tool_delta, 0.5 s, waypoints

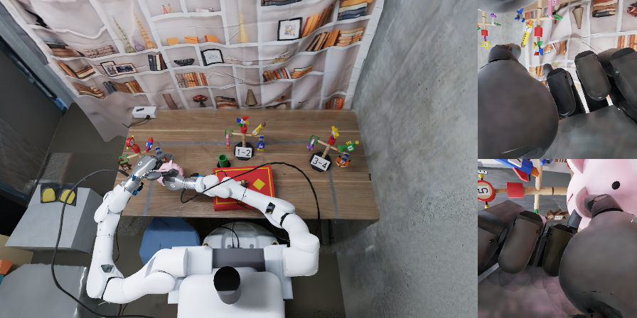R -382 1249 583, -36 49 80, 92 34 21, 9, tips -33 -154 230, -33 -171 229, -9 -140 134, 11 -142 126, 27 -153 114. L -335 1087 557, 77 58 26, -2 -39 92, 39, tips -42 145 229, -42 194 229, -13 148 138, 9 151 137, 24 157 120. Camera 1416, -2 88 47, 100 2 0

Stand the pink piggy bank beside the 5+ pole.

R458493538504497494491t500500500 L500499500500500500499t499499500i500501500
